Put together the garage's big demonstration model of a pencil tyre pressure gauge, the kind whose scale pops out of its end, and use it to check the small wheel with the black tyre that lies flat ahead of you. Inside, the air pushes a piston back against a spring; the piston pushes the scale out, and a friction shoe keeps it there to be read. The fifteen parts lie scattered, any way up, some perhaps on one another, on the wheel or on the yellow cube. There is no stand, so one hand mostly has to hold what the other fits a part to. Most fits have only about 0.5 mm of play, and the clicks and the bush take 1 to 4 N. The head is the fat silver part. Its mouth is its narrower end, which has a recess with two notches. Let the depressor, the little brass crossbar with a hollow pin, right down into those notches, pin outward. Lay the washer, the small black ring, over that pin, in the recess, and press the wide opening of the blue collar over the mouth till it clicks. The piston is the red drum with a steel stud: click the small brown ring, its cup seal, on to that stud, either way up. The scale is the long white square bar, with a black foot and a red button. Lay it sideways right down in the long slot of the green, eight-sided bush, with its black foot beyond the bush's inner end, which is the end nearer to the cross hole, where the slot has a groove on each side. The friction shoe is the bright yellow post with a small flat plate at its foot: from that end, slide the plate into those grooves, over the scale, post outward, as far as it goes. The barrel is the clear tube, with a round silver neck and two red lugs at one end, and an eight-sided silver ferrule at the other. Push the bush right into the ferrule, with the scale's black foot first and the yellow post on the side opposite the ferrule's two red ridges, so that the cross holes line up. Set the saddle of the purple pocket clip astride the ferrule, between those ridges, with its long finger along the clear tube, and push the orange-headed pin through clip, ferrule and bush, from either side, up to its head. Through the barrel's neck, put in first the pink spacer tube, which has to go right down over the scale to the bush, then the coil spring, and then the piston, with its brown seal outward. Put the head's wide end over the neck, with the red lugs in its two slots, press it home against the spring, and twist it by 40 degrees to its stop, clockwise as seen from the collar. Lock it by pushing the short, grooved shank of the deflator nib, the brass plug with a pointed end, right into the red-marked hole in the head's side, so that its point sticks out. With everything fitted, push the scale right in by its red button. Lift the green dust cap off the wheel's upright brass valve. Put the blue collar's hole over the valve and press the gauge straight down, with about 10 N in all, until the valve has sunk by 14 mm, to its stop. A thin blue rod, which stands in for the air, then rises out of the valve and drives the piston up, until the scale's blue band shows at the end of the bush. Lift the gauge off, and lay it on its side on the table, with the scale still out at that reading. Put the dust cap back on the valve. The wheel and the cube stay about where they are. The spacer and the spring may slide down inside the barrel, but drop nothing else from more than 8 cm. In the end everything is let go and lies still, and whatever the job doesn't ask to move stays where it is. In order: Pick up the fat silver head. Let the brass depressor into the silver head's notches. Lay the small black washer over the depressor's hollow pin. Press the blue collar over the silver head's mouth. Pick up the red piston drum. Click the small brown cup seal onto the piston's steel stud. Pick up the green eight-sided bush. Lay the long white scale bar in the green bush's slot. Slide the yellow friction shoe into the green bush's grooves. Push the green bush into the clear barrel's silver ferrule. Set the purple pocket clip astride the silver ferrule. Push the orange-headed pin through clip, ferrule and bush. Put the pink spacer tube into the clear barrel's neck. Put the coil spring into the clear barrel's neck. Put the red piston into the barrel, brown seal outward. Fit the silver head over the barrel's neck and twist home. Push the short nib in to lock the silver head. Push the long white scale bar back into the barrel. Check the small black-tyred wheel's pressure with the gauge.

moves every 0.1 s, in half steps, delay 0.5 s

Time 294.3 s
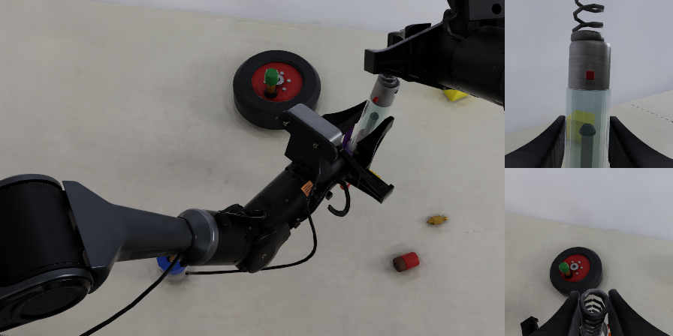C561 R543604349474560576597513523021 L543632344572494569569496428030

R502504502497500496490
R502506502
R500508500
R498514500
R496518499
R498518498
R498516500
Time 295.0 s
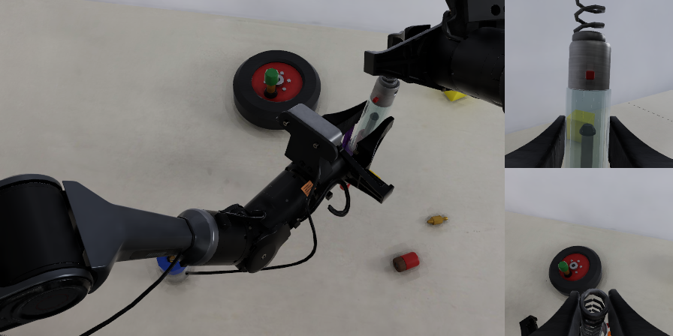C561 R543605348475560576597512522021 L543633344572494569569496428030

R498516500
R496516501
R496516501
R496516499
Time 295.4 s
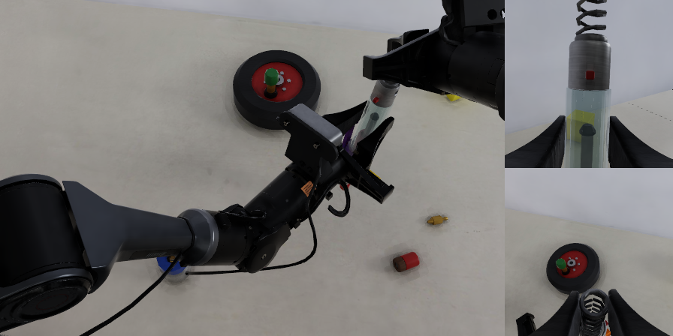C561 R543607348476561575597511522021 L543633344572494569569497427030

R496514501
R496514501
R496512501
R496512501
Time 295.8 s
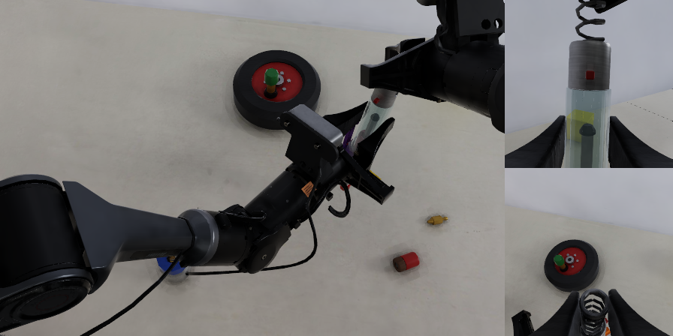C561 R543610348476562575597510522021 L544633344573494569569497427030

R496506501
hold
R498496502
R498496502
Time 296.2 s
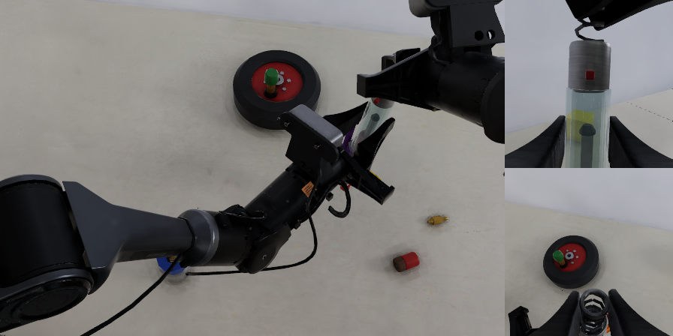C561 R543612347476562574597511522021 L544633344573494569569497427030

R498496502
R498496502
hold
hold
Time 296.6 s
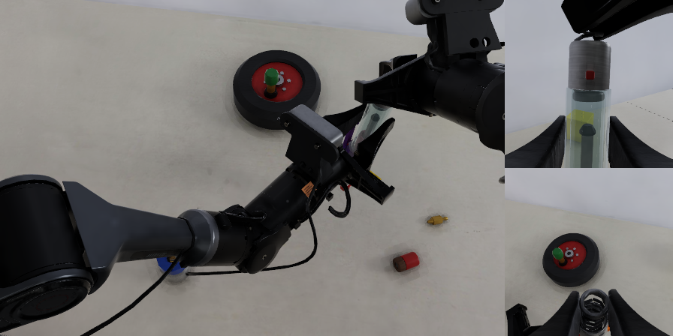C561 R543614347476562574597510523021 L544633344573494569569497427030

hold
hold
R500500500500498500514
R500500500500498500508
